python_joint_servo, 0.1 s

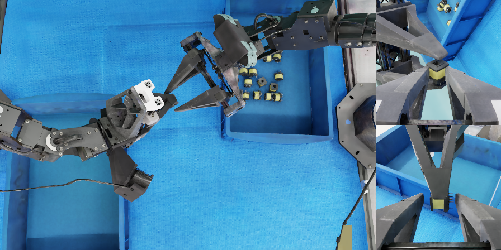R joints -20 6 33 104 51 -129, 7 7 218, -50 83 -25, 86 52 0, 31. L joints -18 -3 32 75 41 -9, -2 21 221, 44 -74 -51, -25 44 -86, 13. Camera -163 9 802, 21 -4 -98, 0 -100 4
right.servo_j([-0.351, 0.097, 0.580, 1.820, 0.892, -2.249])
right.gripper.move(0.031)
left.servo_j([-0.314, -0.059, 0.550, 1.301, 0.721, -0.160])
left.gripper.move(0.013)

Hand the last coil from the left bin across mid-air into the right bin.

right.gripper.move(0.000)
left.servo_j([-0.314, -0.059, 0.550, 1.301, 0.720, -0.160])
left.gripper.move(0.000)
